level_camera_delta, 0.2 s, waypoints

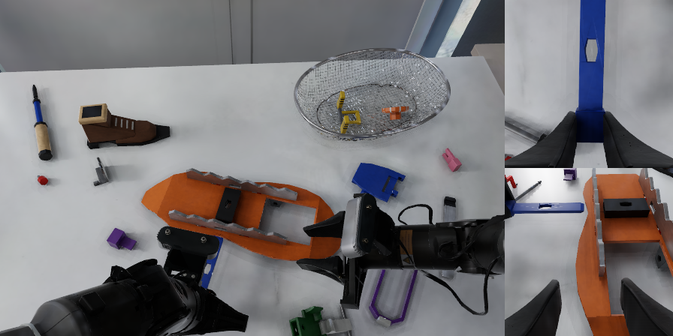R 85 575 245, -84 50 21, 24 -1 97, 47. L -82 595 165, 5 96 27, 97 2 -25, 21. Camera 643, 0 83 56, 100 0 0

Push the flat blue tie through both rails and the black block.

R496507501500500500501 L500500500500500500479
